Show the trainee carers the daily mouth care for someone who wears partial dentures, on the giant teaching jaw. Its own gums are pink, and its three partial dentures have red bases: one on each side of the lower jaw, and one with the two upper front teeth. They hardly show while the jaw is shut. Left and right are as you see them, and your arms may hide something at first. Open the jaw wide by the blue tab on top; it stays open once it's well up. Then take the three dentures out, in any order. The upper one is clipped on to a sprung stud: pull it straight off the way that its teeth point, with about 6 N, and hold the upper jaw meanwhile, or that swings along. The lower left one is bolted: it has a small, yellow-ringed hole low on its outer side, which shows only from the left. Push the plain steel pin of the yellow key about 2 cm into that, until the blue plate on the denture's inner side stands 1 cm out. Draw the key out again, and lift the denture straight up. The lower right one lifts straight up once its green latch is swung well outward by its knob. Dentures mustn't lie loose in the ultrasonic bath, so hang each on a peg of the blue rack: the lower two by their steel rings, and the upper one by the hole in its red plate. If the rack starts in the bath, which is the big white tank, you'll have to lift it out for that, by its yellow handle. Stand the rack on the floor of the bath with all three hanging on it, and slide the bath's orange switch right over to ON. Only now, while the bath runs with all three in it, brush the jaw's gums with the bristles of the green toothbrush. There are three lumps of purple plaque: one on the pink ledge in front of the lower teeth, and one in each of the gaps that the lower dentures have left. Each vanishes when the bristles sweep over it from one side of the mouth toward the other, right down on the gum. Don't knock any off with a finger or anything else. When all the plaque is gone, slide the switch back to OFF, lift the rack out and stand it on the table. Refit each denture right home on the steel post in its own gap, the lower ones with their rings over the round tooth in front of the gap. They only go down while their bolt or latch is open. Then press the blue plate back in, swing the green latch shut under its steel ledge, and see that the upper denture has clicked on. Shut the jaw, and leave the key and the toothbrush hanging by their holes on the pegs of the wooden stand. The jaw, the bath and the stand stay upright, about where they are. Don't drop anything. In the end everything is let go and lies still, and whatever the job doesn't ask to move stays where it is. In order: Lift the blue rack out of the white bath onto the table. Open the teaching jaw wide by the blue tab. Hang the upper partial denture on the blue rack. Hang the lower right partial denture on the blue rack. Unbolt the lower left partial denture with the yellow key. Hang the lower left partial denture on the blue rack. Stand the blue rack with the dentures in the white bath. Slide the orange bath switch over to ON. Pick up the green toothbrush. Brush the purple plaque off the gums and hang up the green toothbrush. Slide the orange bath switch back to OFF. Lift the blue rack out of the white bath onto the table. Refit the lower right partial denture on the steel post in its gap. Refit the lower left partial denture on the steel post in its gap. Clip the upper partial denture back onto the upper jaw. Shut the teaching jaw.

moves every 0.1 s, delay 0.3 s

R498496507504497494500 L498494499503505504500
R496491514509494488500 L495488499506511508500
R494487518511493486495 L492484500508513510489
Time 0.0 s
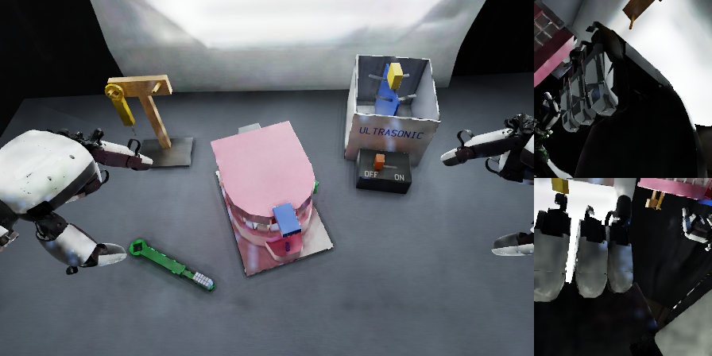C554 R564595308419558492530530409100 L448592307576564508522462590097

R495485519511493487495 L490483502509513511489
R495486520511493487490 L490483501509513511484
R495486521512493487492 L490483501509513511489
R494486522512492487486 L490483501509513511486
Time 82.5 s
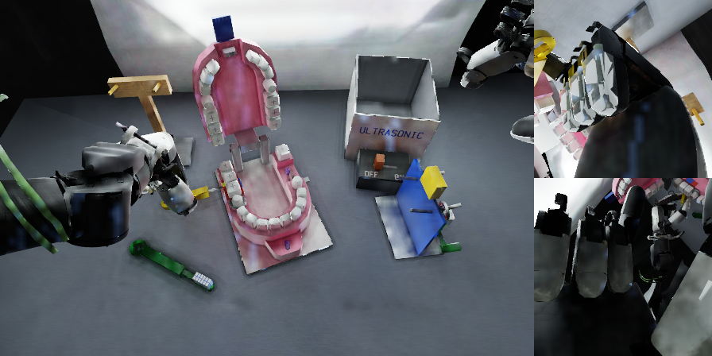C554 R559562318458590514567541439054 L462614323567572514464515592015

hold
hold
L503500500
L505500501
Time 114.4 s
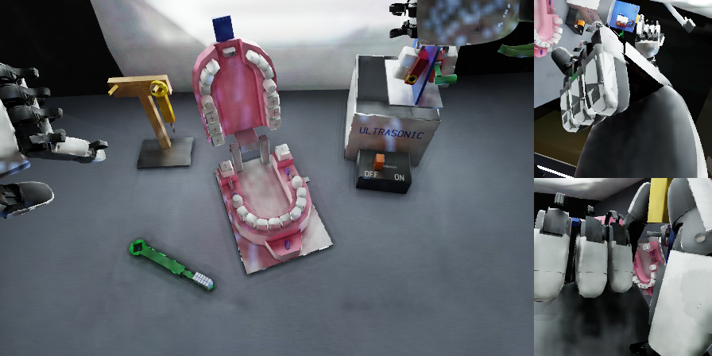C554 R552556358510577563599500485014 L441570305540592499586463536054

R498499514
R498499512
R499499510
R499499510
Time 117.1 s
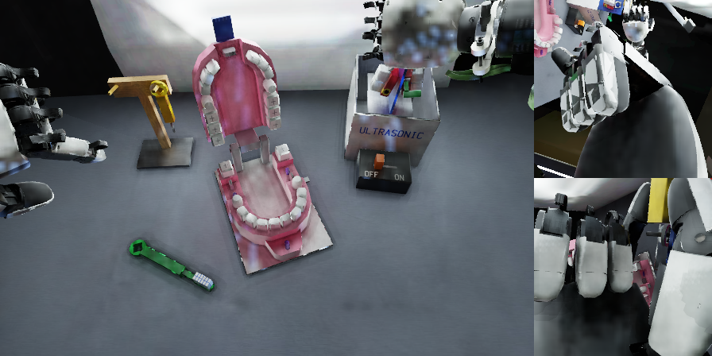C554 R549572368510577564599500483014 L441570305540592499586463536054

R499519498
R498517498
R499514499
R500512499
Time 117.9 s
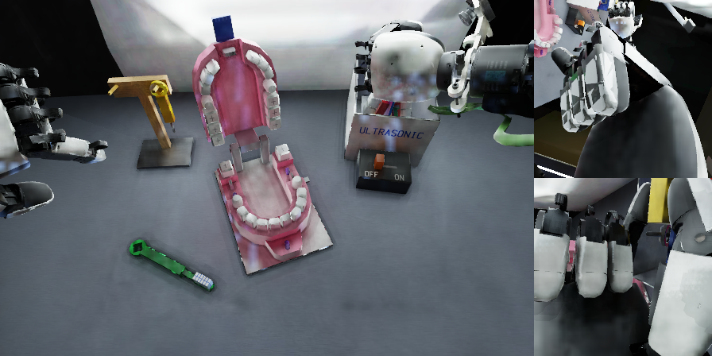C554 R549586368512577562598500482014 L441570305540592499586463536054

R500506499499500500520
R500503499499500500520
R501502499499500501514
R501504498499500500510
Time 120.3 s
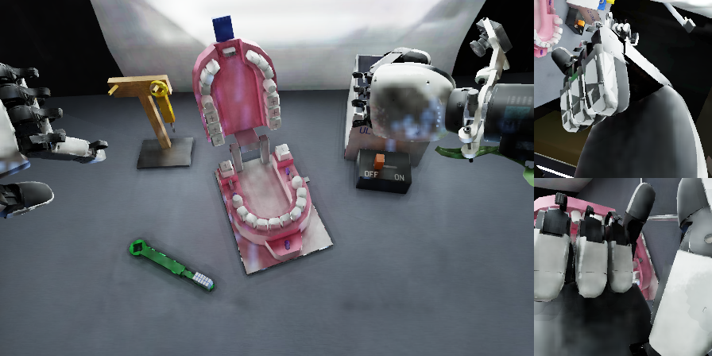C554 R545584344514579560598498481024 L441570305540592499586463536054

R492517483495500501500
R493515492497500502500
R494518496497499503500
R495520497497499502500
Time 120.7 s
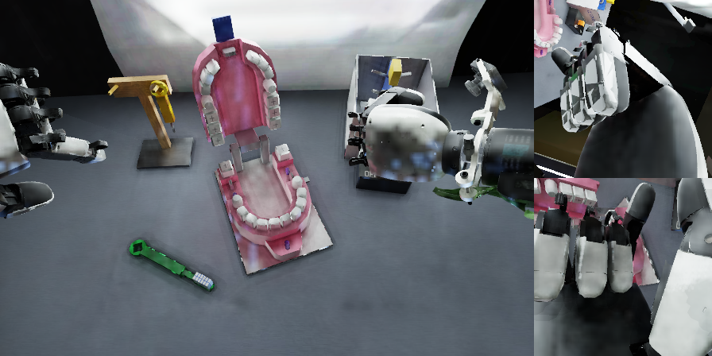C554 R544592336514582555598496481024 L441570305540592499586463536054

R497515499498500502500
R497512500
R497510500499499501500
R497509500498499501500
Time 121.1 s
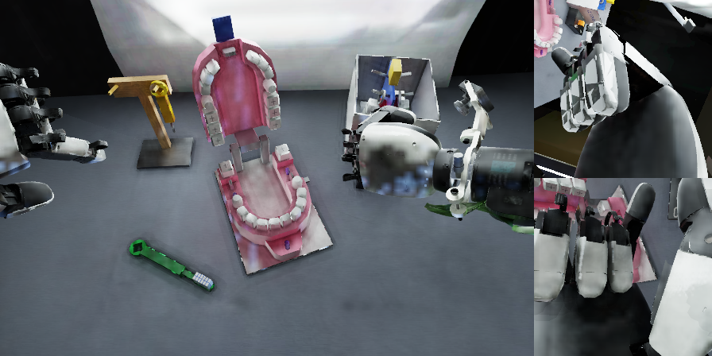C554 R542598334511585552598499481024 L441570305540592499586463536054

R497508500
R498508500499500501500
R498508500
R498505500
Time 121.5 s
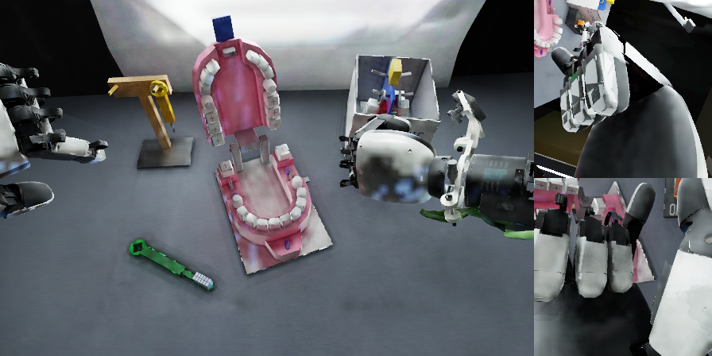C554 R541601334510586551598500482024 L441570305540592499586463536054

R498502500
hold
hold
hold
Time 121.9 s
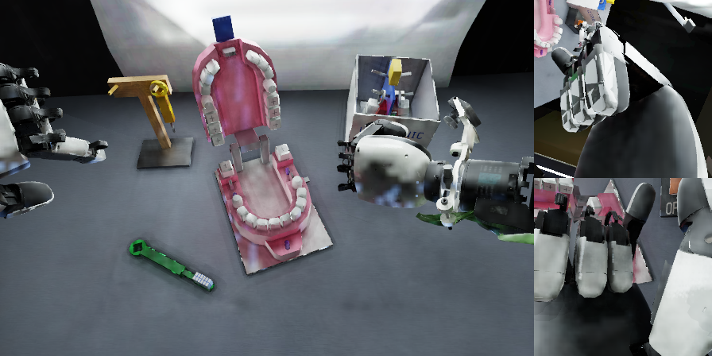C554 R541603333509586550598500482024 L441570305540592499586463536054

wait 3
R501507504
R502514508
R501517509
R499516507
R498509503500499501475
R498504501499499501475
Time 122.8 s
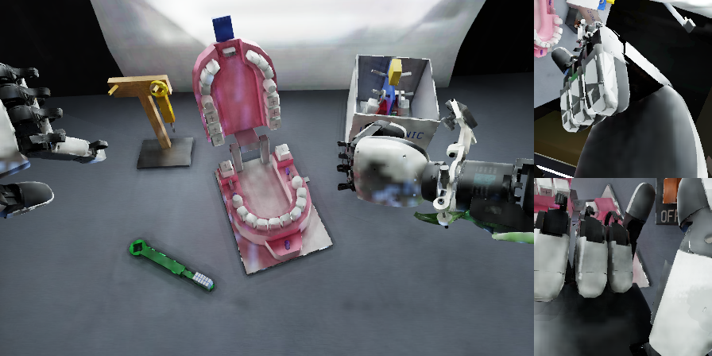C554 R542607336510586550598500481024 L441570305540592499586463536054

R499501500500499500486
R499500500500500500493
R499500500500500500493
R499500500500500500493
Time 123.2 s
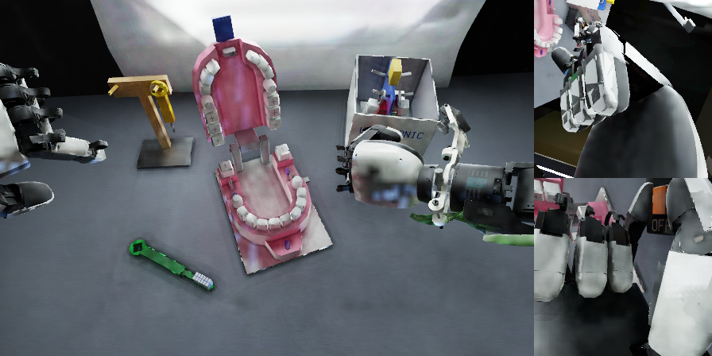C554 R541609337508586550598501483011 L441570305540592499586463536054

R504500499
R508500498
R508501498
R509501498
R510501498
R511501497
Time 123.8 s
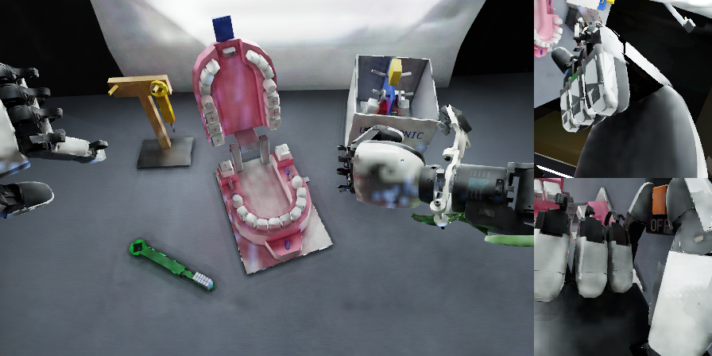C554 R542609337508586550599501483011 L441570305540592499586463536054

R511501497
R511501498
R511501498
R509501498
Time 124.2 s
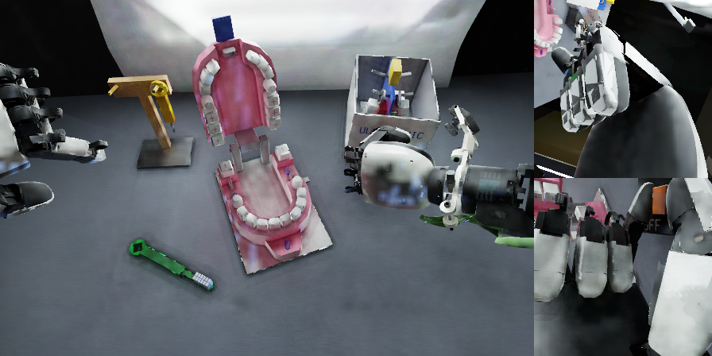C554 R545609336508586550599501483011 L441570305540592499586463536055

R506501499499501499522
R504501499499500499522
R503500500500500500516
R503500500500501500510
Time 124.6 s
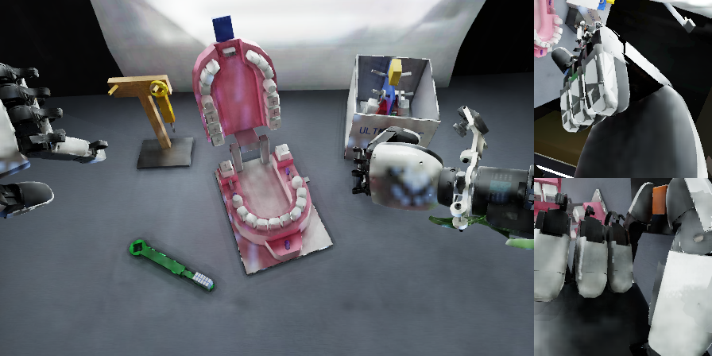C554 R547609336507586550599501483012 L441570305540592499586463536055

R502500499500501500507
R502500500500500499506
R502501500500500499505
R501500500500500500505
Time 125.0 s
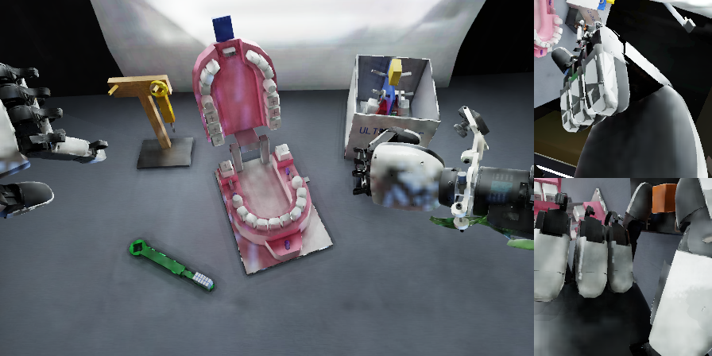C554 R547609336507586550598501483022 L441570305540592499586463536055

R500500500500500500505
R500500500500500500505
R500500500500500500505
R500500500500500500505
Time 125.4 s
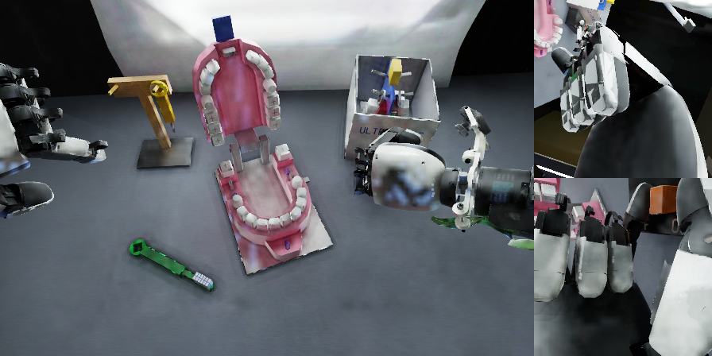C554 R548609336508586550599501483024 L441570305540592499586463536055

R498487492
R495474484499499500500
R484472480499494501505
R476475482500489500500
R472480482500487499500
R481486489501492500500
R479488490501491501500
